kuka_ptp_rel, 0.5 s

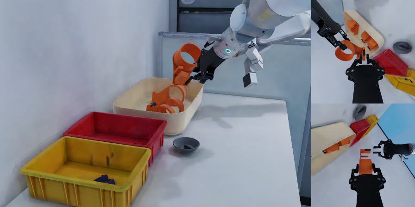R joints 60 70 -79 -91 -72 -10 -29, 534 -195 218, 61 77 -18, -54 57 62, 53. L joints -109 19 118 -96 -5 16 -22, 523 -97 206, 56 -53 -64, -21 65 -73, 18. Camera 339 814 453, 30 -89 -35, -95 -32 0

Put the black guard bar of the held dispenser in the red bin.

R: GRIP(12.3)
L: PTP_REL {A1 2.78, A2 -3.80, A3 0.39, A4 5.45, A5 0.49, A6 -0.88, A7 1.07}
L: GRIP(0.0)
